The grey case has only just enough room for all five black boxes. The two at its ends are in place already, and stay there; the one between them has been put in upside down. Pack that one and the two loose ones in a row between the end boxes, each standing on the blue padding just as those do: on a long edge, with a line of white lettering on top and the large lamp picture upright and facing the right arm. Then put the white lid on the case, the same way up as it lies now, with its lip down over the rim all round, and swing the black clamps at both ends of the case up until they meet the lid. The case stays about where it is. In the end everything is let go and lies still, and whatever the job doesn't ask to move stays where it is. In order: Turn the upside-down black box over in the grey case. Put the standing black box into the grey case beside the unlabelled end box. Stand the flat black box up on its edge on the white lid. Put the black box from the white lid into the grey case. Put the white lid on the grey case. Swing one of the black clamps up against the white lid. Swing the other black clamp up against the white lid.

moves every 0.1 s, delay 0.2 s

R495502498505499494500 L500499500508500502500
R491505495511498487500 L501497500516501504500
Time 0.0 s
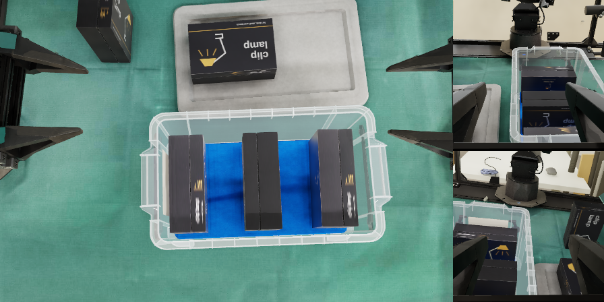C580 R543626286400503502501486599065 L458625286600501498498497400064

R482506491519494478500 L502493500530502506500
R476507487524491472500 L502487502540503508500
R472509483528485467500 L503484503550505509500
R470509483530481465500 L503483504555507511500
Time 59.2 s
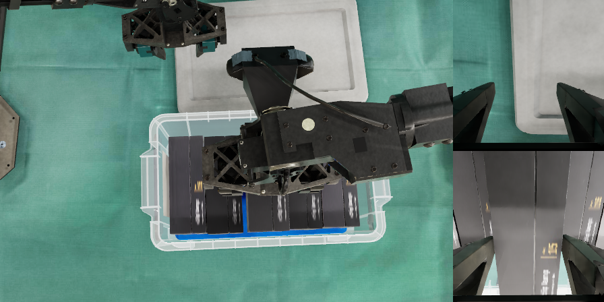C580 R511654269500600500600500503052 L478686324499600499600501507050

R499503504
R499503503
R500503503
R500503502
R500503500
R500503500
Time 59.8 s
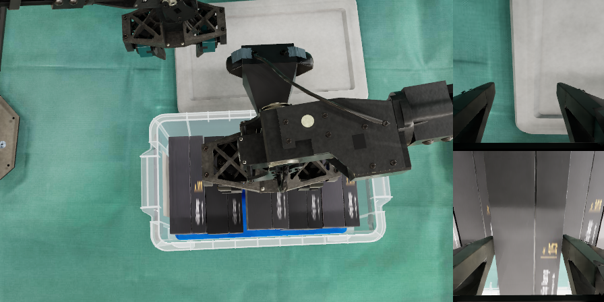C580 R510654270500600500600500503052 L478686324499600499600501507050

hold
hold
hold
R500510500
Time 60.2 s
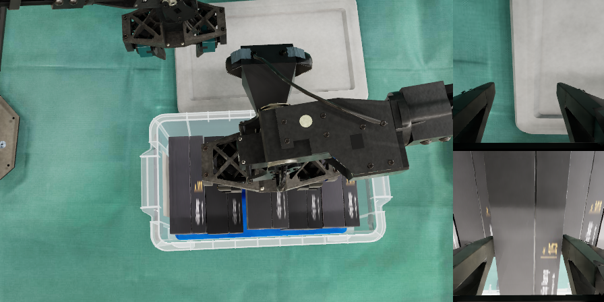C580 R510654270501600500600499503052 L478686324499600499600501507050

R500519500
R500526500
R500528500
R500527500
R500526500
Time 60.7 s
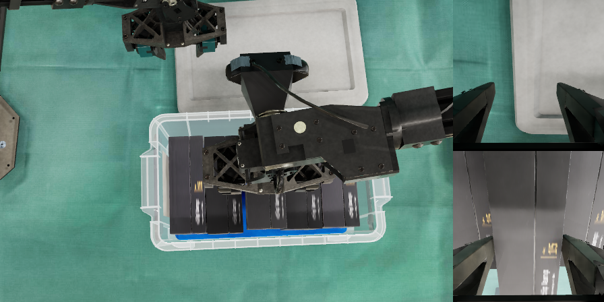C580 R510661270501600500600499503052 L478686324499600499600501507050

R500516500
R500507500
R500502500499500500514
R500500500499500500514
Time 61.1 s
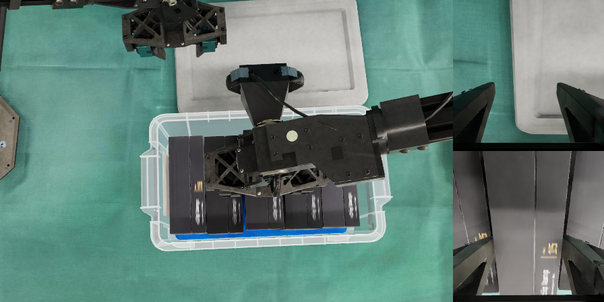C580 R510668270501600500600499503052 L478686324499600499600501507050

R500500500500501500512
hold
hold
hold
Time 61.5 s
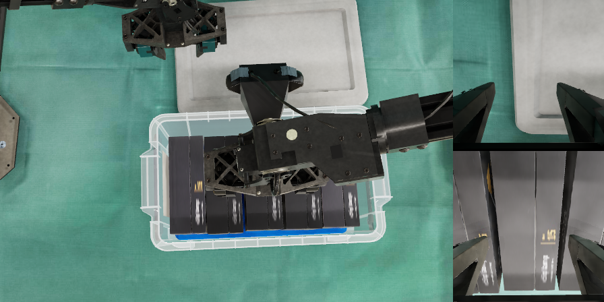C580 R510669270501600500600499503064 L478686324499600499600501507050

hold
R501482499
R500464500
R504450508500487502500
R508445515499474503500
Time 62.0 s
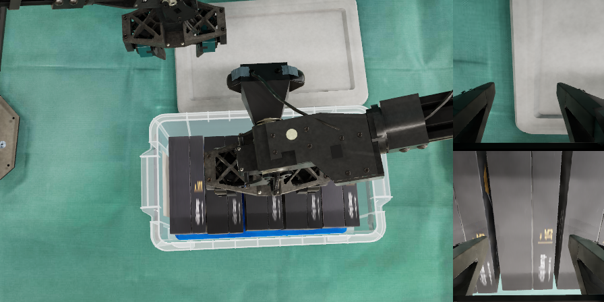C580 R511667270503600500600497502064 L478686324499600499600501507050

R514460526499461503500
R519477533499453503500
R522489536499449502500
R524494537500448502500
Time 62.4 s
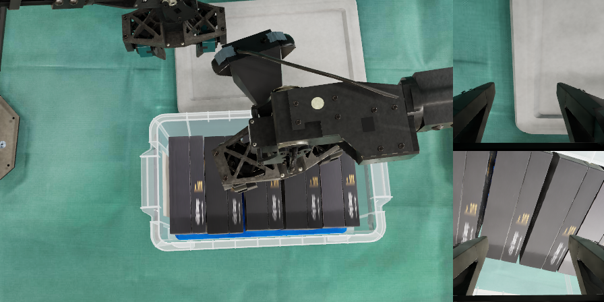C580 R515654275503600500592498539064 L478686324499600499600501507050

R525495536500448502500
R525495537500448502500
R525496537500449501486
R525497537500448501486
